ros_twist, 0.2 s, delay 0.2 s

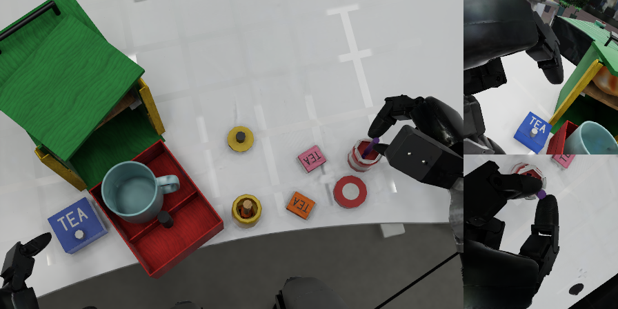R 302 -202 103, 6 71 -70, 100 -9 0, 8, tips -7 80 126, -3 96 125, -47 46 60. L 201 233 180, 47 -49 -74, -88 -32 -35, 88, tips -6 -31 128, -7 -136 135, -43 -44 60. Camera 124 45 951, 23 -5 -97, -20 -98 0

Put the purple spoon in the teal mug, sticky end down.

right_twist: {linear: {x: 0.000, y: 0.000, z: 0.000}, angular: {x: 0.02, y: 0.00, z: 0.00}}
right_gripper: {position: 0.000}
right_thumb: {thumb_x: 0.000, thumb_y: 0.000, thumb_z: 0.000}
right_index: {index_x: 0.000, index_y: 0.000, index_z: 0.000}
right_middle: {middle_x: 0.000, middle_y: 0.000, middle_z: 0.000}
left_twist: {linear: {x: 0.000, y: 0.000, z: 0.000}, angular: {x: 0.00, y: 0.00, z: 0.00}}
left_gripper: {position: 0.094}
left_thumb: {thumb_x: 0.000, thumb_y: 0.000, thumb_z: 0.000}
left_index: {index_x: 0.000, index_y: 0.000, index_z: 0.000}
left_middle: {middle_x: 0.000, middle_y: 0.000, middle_z: 0.000}
